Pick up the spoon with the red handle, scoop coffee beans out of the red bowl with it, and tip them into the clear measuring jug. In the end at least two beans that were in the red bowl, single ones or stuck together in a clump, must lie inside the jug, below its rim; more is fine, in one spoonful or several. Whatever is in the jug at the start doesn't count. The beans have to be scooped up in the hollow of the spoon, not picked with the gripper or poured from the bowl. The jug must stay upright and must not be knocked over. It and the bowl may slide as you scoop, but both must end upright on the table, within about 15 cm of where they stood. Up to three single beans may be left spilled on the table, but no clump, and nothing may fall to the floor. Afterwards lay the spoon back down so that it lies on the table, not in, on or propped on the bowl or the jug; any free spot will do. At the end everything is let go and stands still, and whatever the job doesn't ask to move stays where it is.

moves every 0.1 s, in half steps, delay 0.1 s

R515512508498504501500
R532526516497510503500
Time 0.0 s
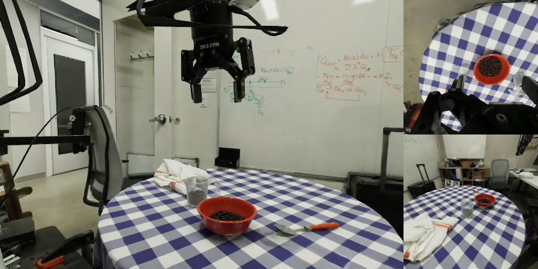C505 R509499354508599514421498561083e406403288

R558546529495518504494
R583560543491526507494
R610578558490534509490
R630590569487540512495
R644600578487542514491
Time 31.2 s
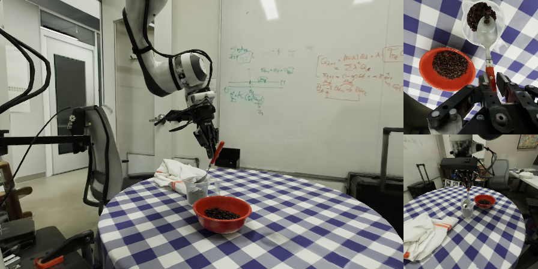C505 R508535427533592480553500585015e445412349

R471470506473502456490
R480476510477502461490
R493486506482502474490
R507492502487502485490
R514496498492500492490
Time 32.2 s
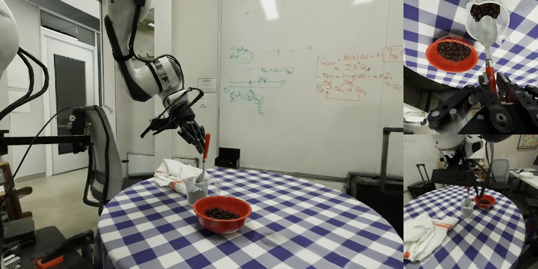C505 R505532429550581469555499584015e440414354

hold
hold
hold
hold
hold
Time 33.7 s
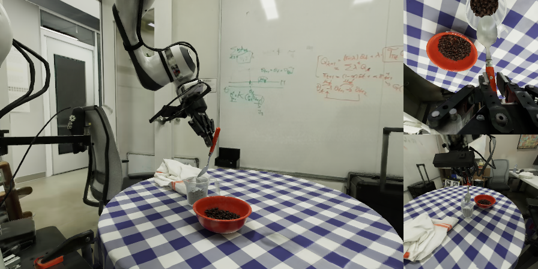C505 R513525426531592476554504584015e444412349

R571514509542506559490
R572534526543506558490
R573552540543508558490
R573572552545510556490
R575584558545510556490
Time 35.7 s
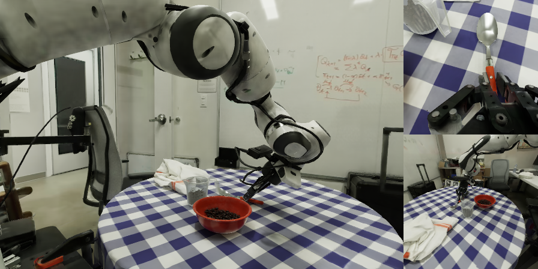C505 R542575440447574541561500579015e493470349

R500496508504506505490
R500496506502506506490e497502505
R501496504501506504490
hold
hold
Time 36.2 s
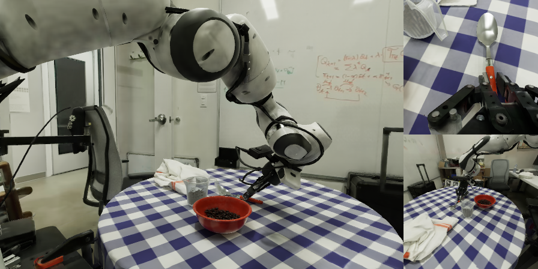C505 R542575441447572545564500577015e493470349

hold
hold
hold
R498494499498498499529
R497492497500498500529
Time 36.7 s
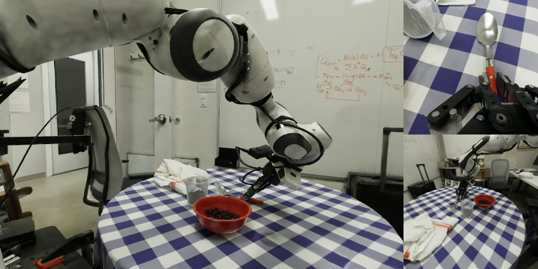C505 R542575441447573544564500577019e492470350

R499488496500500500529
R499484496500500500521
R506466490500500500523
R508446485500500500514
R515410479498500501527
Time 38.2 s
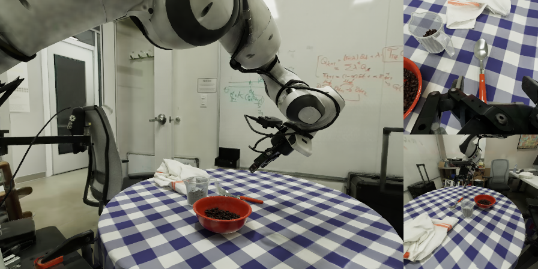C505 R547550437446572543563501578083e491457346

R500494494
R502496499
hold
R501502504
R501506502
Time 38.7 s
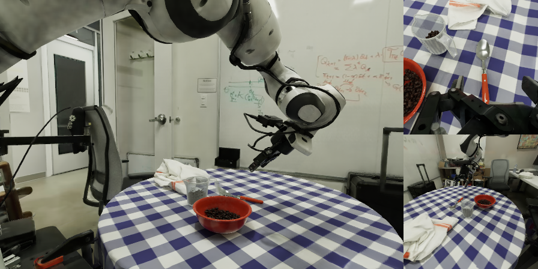C505 R547549437447572544564500577083e491455345

R502504499
R504504499
R504502499
hold
hold
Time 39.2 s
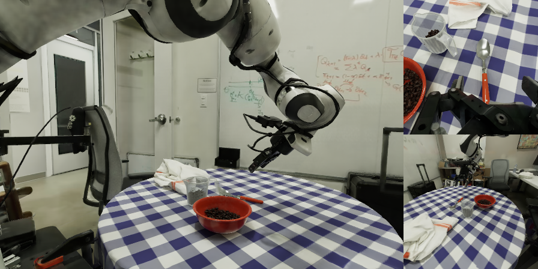C505 R547549437447573543563500577083e491455345

hold
hold
hold
hold
hold
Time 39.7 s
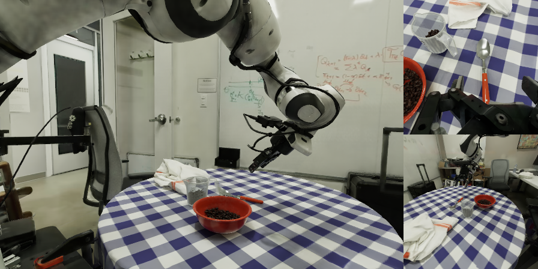C505 R547549437447573543563500577083e491455345

hold
hold
hold
hold
hold
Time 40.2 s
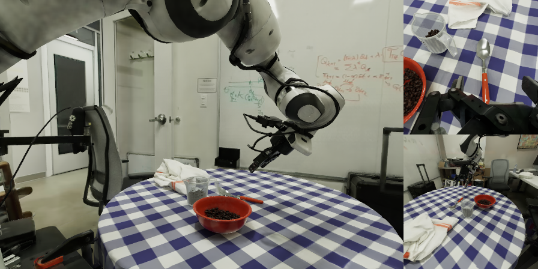C505 R547549437447573543563500577083e491455345

hold
hold
hold
hold
hold
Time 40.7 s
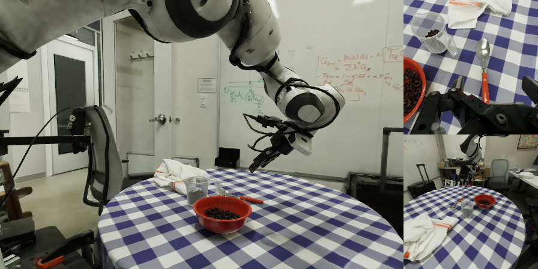C505 R547549437447573543563500577083e491455345

done
